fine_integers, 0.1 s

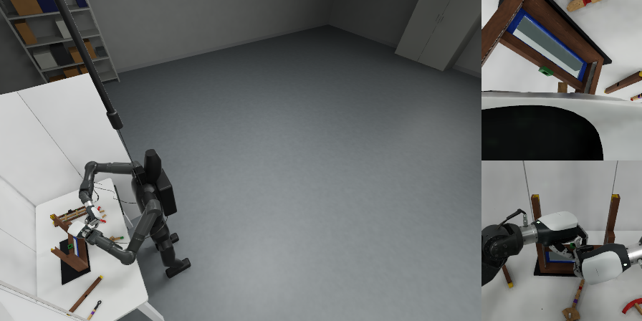R 442 -8 205, 75 29 -59, -55 76 -34, 11, tips -57 137 171, -52 171 165, -41 122 106, -58 127 97, -85 124 93. L 435 -2 230, -4 -43 -90, 55 -76 34, 12, tips -6 136 182, -6 168 178, 5 124 115, 24 130 113, 45 130 116. Camera -29 1224 1692, -37 -59 -72, -84 53 0
44196,-789,20470,-8508,20330,-364,1108,-5683,13710,17056,-5217,17071,16474,-4067,12193,10568,-5849,12722,9724,-8518,12383,9265,43512,-243,22988,26039,7690,-2274,1163,-638,13637,18225,-590,16803,17782,466,12368,11459,2354,12964,11272,4456,13030,11646

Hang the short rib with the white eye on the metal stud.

44272,-848,20493,-8500,20329,-370,0,-5692,13680,17067,-5219,17080,16477,-4067,12193,10568,-5849,12722,9723,-8517,12383,9263,43472,-93,23186,26023,7755,-2254,2984,-591,13084,18441,-572,17314,17940,466,12368,11456,2354,12964,11272,4456,13030,11646
